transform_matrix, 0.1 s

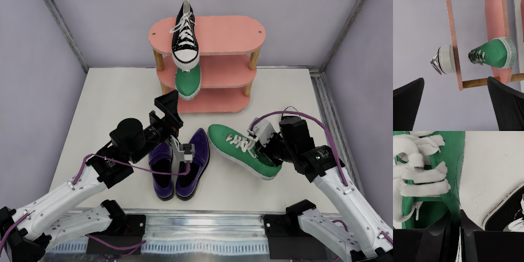R 209 -202 172, 54 42 -73, 76 -62 21, 10. L 270 84 354, 72 -69 -9, 0 13 -99, 88. Camera -165 7 947, 51 2 -86, 1 -100 -2
right matrix: 0.365 0.759 0.539 0.209 0.669 -0.616 0.416 -0.202 0.648 0.209 -0.733 0.172; gripper: 0.010
left matrix: -0.694 -0.002 0.720 0.270 -0.714 0.130 -0.688 0.084 -0.092 -0.991 -0.092 0.354; gripper: 0.088

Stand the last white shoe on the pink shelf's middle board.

right matrix: 0.129 0.883 0.451 0.225 0.714 -0.399 0.575 -0.177 0.688 0.248 -0.682 0.213; gripper: 0.000
left matrix: -0.864 -0.022 0.502 0.227 -0.493 0.236 -0.838 0.081 -0.100 -0.972 -0.215 0.299; gripper: 0.089
